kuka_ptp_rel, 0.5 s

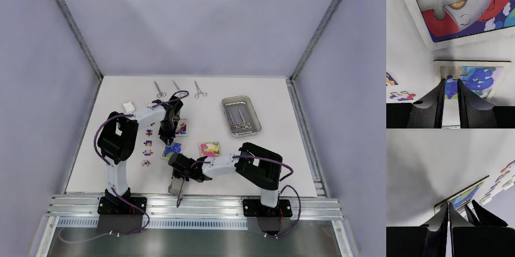R joints 70 108 53 0 10 -104, 204 86 14, 35 49 -80, 5 84 54, 0. L joints -30 114 79 -51 -1 -18, 300 131 24, 7 -2 -100, -19 -98 0, 15. Camera -176 0 942, 52 1 -86, 2 -100 0

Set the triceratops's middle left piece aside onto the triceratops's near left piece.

L: PTP_REL {A1 0.24, A2 1.59, A3 -0.53, A4 0.44, A5 0.20, A6 0.47}
L: GRIP(14.3)
